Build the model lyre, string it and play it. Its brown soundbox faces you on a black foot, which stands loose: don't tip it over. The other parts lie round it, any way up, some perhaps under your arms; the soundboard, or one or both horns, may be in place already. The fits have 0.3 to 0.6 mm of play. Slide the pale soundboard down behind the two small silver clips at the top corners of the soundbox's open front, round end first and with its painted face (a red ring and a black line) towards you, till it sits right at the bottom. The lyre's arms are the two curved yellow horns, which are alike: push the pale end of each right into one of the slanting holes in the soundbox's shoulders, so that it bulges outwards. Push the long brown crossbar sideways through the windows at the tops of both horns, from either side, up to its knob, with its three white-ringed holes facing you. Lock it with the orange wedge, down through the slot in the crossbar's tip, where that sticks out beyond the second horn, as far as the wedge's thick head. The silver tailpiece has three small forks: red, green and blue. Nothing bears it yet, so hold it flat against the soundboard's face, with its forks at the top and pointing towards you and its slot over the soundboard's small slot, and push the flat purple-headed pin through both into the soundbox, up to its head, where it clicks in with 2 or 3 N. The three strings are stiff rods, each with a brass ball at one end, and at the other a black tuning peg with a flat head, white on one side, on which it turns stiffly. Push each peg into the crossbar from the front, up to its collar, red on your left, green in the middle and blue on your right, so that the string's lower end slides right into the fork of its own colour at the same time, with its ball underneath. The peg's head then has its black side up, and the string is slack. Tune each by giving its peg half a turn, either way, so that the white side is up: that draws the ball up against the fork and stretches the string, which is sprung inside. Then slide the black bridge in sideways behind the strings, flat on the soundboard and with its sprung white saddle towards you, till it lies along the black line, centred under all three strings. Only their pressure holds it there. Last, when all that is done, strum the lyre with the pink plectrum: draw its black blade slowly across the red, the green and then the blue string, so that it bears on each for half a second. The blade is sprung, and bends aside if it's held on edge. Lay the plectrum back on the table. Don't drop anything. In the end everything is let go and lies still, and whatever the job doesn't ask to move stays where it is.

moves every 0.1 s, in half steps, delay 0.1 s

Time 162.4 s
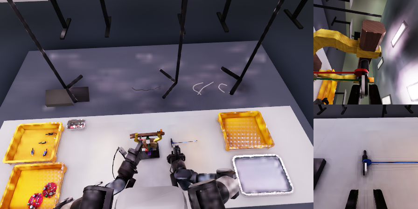C555 R529818371490549586599503510017e586747303 L477756361544492590485401498008e394749271

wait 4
L500500500500500500514
L500500500500500500509
L500500500500500500505
hold
hold
hold
L498500501497490500500
L500500503497480500500
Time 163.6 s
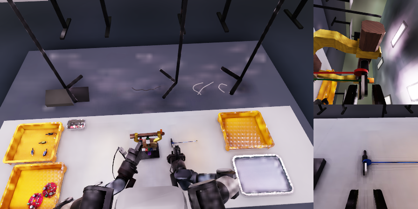C555 R529818371490549586599503510017e586747303 L477756362542492590486401498016e396750270

L501500502495472497500
L500502503493464498500
L500500503493460498500
L500504503493460498500
L500504500495468497500
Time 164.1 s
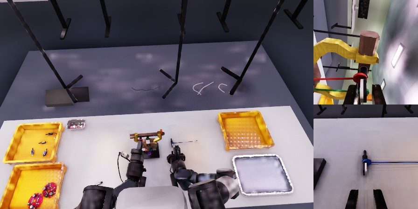C555 R529818371490549586599503510017e586747303 L476756363512496599487401497016e412759265

L502502499495476497500
L500502500497482500500
L501502502497486500500
L501502502497492500500
hold
